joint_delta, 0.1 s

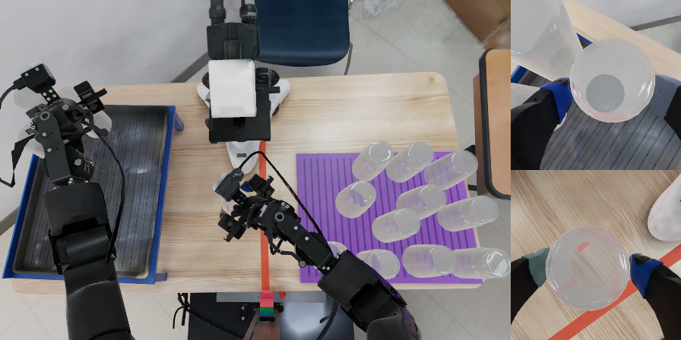R joints 24 8 -50 83 22 7 -44, 294 73 109, 35 50 -79, 82 -58 0, 66. L joints -63 -29 11 31 -23 13 44, 487 418 243, 60 40 -69, 54 -84 -2, 60. Camera 141 -13 868, 29 4 -96, 0 -100 -5

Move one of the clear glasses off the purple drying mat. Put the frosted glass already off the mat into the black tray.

R502502493497504500502484 L506499494503494494502485
